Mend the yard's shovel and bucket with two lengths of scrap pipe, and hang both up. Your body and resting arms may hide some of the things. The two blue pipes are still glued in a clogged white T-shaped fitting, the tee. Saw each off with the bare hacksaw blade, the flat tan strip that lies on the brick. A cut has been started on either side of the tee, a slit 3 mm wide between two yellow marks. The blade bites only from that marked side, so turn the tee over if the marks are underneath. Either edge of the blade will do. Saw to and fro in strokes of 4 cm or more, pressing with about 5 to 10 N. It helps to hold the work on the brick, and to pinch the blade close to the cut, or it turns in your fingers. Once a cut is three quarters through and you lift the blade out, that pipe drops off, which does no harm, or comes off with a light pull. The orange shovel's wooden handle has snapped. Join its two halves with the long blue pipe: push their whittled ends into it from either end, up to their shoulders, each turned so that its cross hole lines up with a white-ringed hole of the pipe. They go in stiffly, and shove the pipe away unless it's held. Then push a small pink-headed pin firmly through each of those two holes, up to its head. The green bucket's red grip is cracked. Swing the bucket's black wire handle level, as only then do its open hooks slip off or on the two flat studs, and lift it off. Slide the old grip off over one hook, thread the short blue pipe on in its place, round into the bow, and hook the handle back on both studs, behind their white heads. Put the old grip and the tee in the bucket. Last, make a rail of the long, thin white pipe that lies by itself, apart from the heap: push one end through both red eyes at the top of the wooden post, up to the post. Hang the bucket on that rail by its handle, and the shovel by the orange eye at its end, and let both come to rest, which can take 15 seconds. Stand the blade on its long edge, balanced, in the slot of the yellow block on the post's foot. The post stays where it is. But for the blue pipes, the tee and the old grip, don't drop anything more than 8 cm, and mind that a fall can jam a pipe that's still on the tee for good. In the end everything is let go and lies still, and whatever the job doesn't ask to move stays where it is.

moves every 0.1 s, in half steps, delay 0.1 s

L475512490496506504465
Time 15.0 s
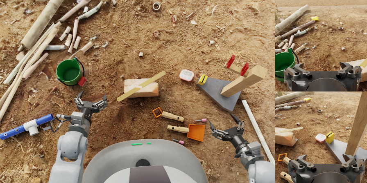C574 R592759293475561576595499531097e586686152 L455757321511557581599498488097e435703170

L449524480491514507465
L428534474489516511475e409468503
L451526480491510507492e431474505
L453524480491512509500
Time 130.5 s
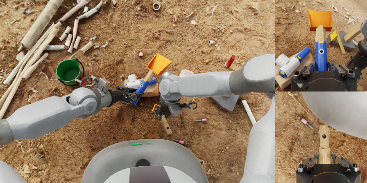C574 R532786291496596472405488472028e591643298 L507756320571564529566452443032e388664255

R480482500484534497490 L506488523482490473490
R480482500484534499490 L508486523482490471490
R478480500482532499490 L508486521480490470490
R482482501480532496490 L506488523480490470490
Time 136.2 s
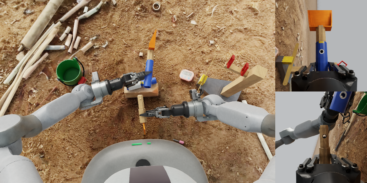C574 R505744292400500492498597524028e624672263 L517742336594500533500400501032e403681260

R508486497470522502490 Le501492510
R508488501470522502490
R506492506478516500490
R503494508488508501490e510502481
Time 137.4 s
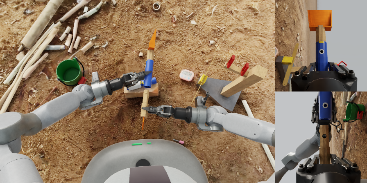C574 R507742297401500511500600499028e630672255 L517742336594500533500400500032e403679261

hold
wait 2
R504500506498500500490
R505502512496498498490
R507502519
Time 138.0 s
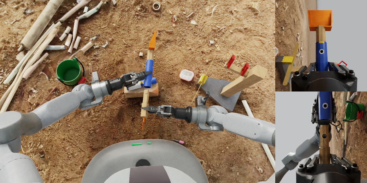C574 R507742298401501510500600498028e630671256 L517742336594500533500400501032e404679262

R504502520
R500502520
R500500522
R502498526
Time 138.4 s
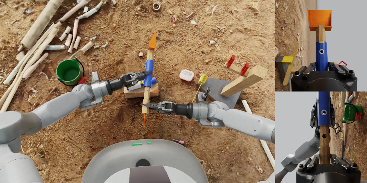C574 R508742302400501510501600497028e629671257 L517742336594500533500400501032e404679262

R502500530
R503500536
R503498540
R503498538
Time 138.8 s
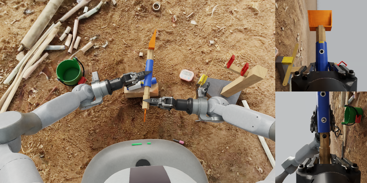C574 R508742307400501510501600497028e627672259 L517741336594500533500400500032e404679262

R504498532
R502498524
R502498522
R502498520e492490519
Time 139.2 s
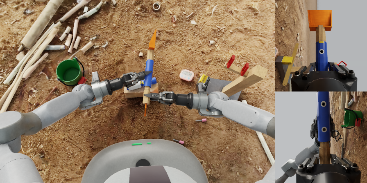C574 R509742311400501509501600497028e626672262 L517741336594500533500400500032e404679262

R500498522e490488521
R501500516
R499500508
R499500510
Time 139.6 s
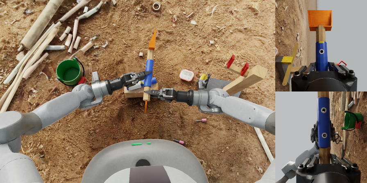C574 R509742315401501510501600498028e624671264 L517741336594500533500400500032e404679262

R501500512
R501498510
R501498508e497490510
R501498508e497490510
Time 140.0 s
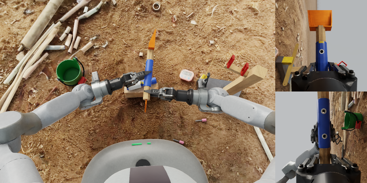C574 R509742315400501509501600497028e624671265 L517741336594500533500400500032e403679262

R502500506
R502500506
R502498506
R502498506
R502498506
R502498506
R502498506
R502500506
R502500506
R502498506
R502498506500502500522
R502500506500502500522
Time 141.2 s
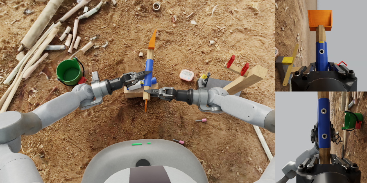C574 R509742316401501510501600497036e623670266 L517742336594500533500400501032e403679262

R502500504500500500520
R500504494500498498507 L497496508
R498504494 L497496508
R499504492 L497496508
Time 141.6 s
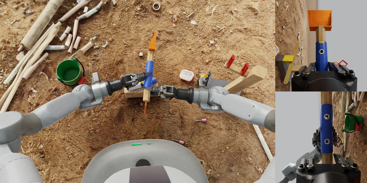C574 R509741317401501511501600498049e624670266 L517742335595501533500400501032e404679262

R499504492 L497496508
R499504492 L497496508
R526504480 L498496506
R554504472 L498496504
R575508470 L500498504
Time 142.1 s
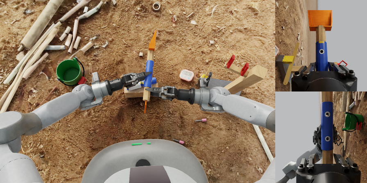C574 R516741314401501510501600499049e626668264 L517742336594500533500400501032e404679262

R548508478 L500498504
R537518467511498489485 L500498504
R540524453521494482485 L498498504
R535516467515496487489 L498496502
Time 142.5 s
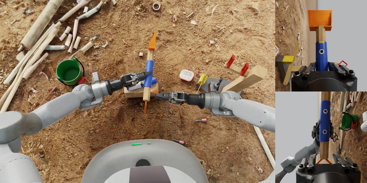C574 R523744308401507508508599507037e631665260 L517742336594500533500400501032e404679262

R529520468515494485500 L500496502
R525528456522490480500
R536534455524490478500
R537536457524488478500
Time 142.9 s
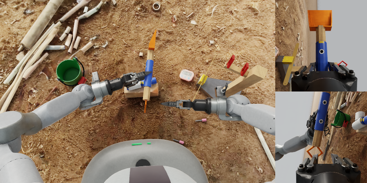C574 R529749301402519505520595523035e635660256 L517742336594500533500400501032e404679262

R537536461524486478500
R539536465524484478500
R540536471524482478500
R542536475524482478500
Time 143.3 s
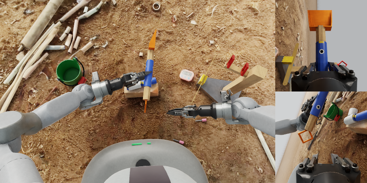C574 R537757295406535498531585543035e638655253 L517742336594500533500400501032e404679262

R544536479522482478500
R544538479522482478500
R545536485522482478500e509492483
R545536485520480477500e509494485
